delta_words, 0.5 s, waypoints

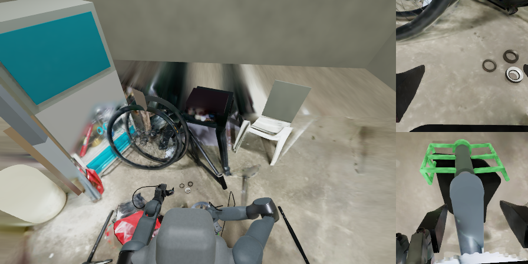R 126 1475 372, -1 100 0, -90 -1 -44, 61. L -210 1320 630, 16 59 79, 98 0 -19, 101. Camera 1555, 2 73 68, 100 -3 0

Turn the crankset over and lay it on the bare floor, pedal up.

R right 4 down 4 away 2 tipaway 0 close 52
